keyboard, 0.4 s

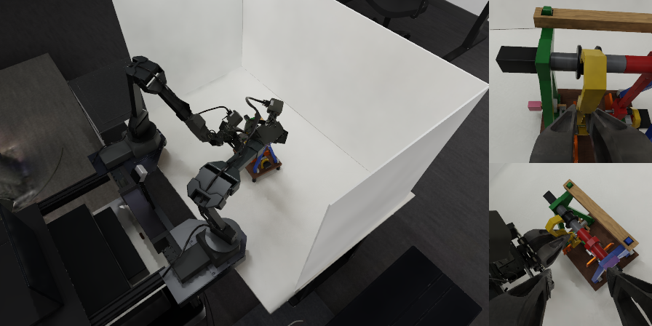R 60 935 807, -15 76 63, 94 30 -13, 54. L 9 1060 898, 74 50 44, 51 0 -86, 7. Camera 1231, 0 81 58, 100 0 0

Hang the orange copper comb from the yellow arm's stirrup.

L> d6 w1 x7
